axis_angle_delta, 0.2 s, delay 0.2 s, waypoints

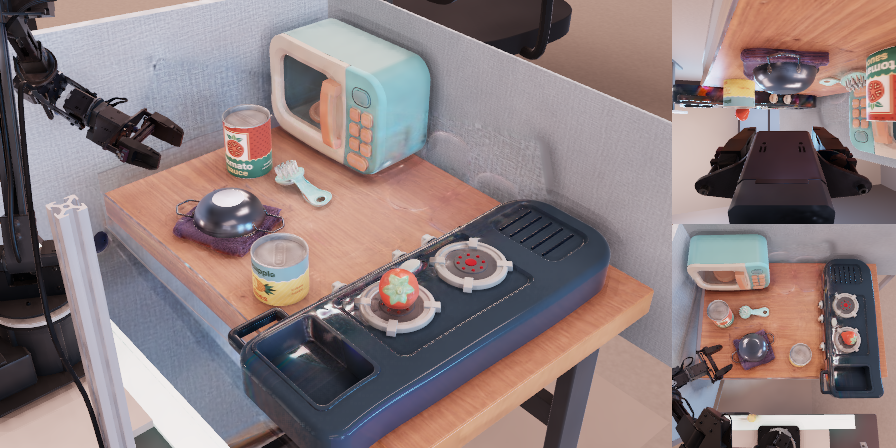R 235 146 97, 48 -80 -36, 86 51 0, 51. Camera -195 -722 648, 52 63 -58, 77 -63 0

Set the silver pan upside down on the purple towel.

position: -0.1 -0.1 0.4; rotation: 0.46 -0.20 -0.87 0.4; gripper: 5.2
